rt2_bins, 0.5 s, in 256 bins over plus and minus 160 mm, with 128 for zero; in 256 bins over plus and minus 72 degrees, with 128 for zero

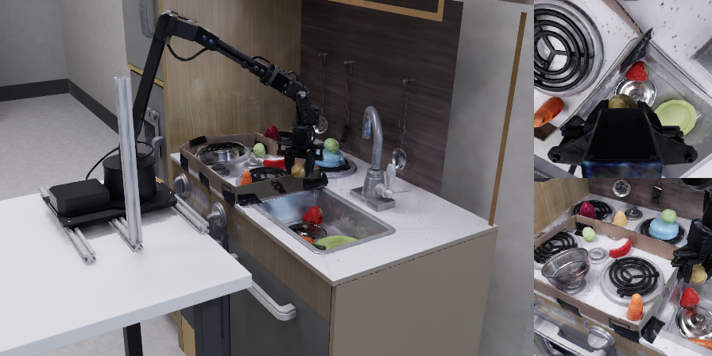R 313 -141 72, 0 0 -100, 62 -79 0, 31. Camera -386 -1137 558, 49 78 -39, 85 -53 0

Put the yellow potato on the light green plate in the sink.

0 132 58 113 128 127 77 255
